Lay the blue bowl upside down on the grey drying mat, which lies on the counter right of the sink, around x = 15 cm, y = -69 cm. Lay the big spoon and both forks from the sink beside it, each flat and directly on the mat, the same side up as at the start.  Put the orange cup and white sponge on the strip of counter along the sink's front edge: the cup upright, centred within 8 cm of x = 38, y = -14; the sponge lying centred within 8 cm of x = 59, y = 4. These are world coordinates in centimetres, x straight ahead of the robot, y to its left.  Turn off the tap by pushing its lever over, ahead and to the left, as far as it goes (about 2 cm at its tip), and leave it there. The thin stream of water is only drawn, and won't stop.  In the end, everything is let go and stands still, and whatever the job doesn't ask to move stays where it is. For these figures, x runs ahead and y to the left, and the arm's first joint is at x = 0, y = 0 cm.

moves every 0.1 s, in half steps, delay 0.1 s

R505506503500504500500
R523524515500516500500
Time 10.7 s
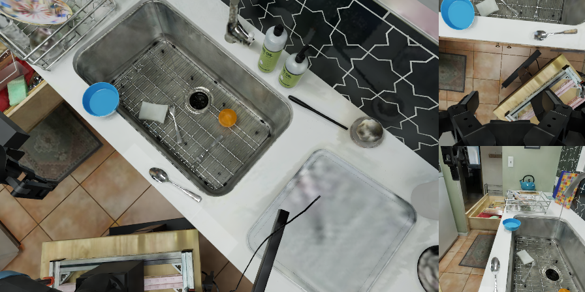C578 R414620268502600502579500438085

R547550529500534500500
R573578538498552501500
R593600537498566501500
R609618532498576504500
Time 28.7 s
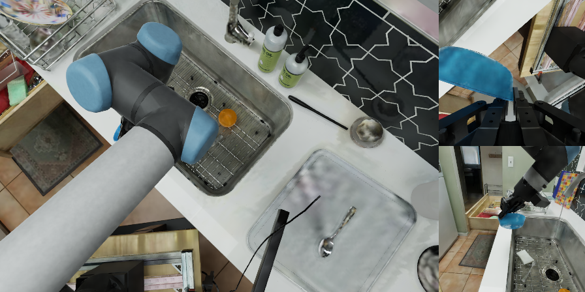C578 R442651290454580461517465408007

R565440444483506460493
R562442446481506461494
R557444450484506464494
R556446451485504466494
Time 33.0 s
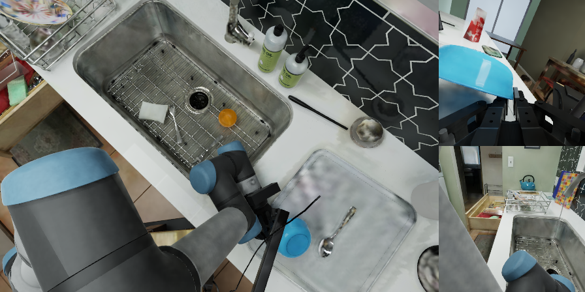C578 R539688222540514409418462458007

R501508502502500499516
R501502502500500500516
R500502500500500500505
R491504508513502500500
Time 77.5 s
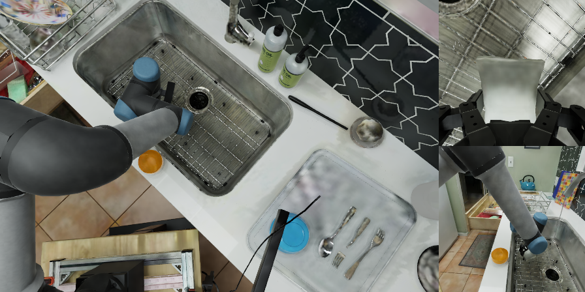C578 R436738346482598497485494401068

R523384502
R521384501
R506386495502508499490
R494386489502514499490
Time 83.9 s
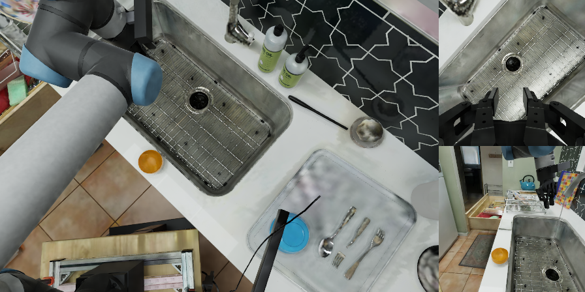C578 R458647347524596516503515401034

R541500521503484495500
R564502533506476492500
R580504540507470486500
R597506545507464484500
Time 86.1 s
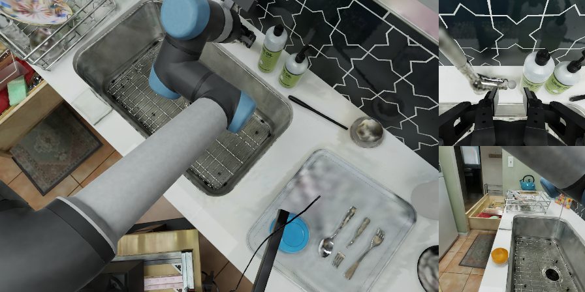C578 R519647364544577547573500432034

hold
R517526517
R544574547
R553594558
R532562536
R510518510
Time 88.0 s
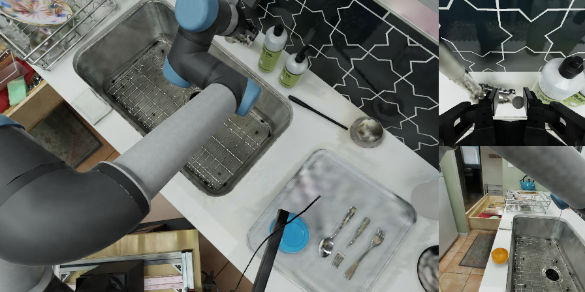C578 R522657377544577547573500432034

R484502516
R486502514
R490504510
R492506506
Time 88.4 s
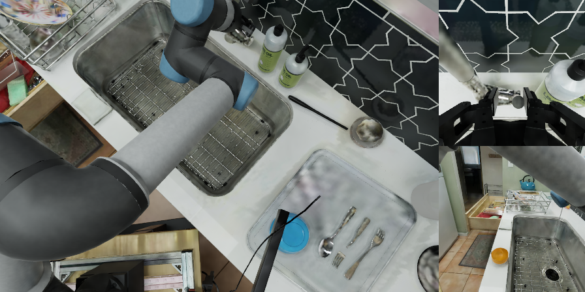C578 R521656379544577547573500432034

R491506505
R493500495
R496496485
R480456470
R466418458
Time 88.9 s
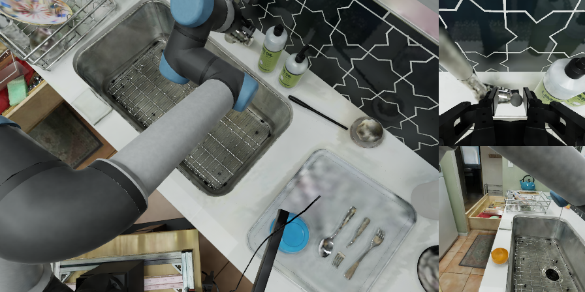C578 R520656377544577547573500432034

R455390452
R455390452
R470430470
R484470487
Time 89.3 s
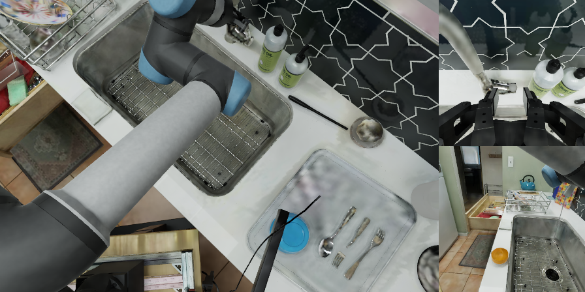C578 R514638369544577547573500432034

R496500498
hold
hold
hold
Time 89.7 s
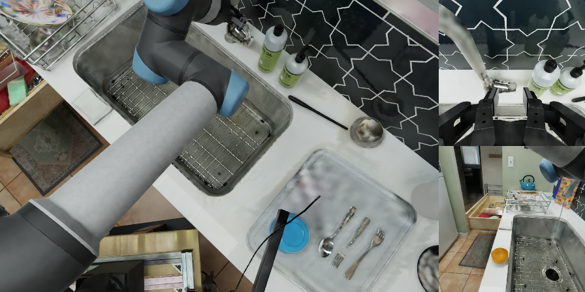C578 R513636368543577547573500432034

hold
hold
hold
hold
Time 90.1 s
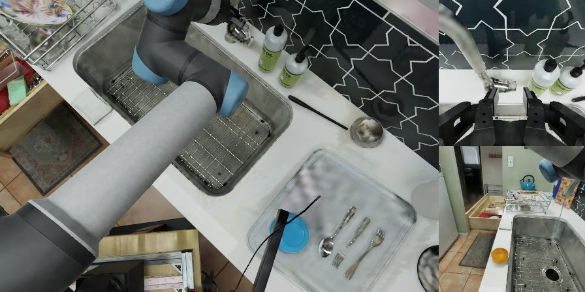C578 R513636368544577547573500432034

hold
hold
hold
hold
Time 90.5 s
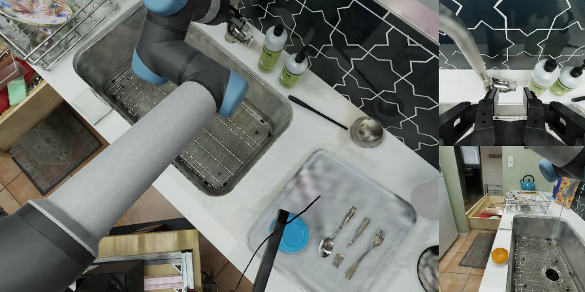C578 R512636368544577547573500432034

done
